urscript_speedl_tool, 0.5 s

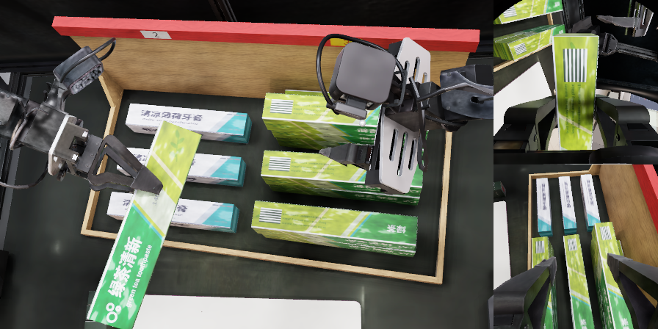R -27 591 226, -75 63 19, 22 -3 97, 52. L -228 561 163, 84 47 -26, 44 -88 -17, 33. Camera 850, -20 93 30, 98 21 0

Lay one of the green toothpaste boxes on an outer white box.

speedl(in_tool([-0.005, 0.007, -0.002, 0.10, 0.04, -0.09]), a=5) # right
rq_move(0) # right
speedl(in_tool([-0.001, 0.008, 0.001, -0.79, -0.01, 0.01]), a=5) # left
rq_move(146) # left
